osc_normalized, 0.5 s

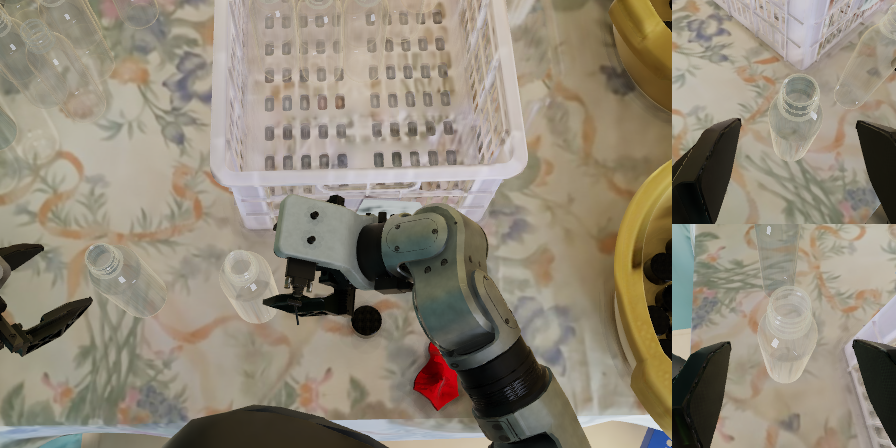R 254 108 181, -16 78 -60, 98 19 -2, 66. L 176 295 189, 72 -37 -58, -45 -89 1, 66. Camera 106 4 784, 32 10 -94, 31 -95 0

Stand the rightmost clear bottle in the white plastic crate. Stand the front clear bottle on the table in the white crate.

[-0.046, 0.221, -0.097, 0.003, 0.002, 0.001, -0.48, 0.182, -0.092, -0.150, -0.002, 0.002, 0.012, -0.48]
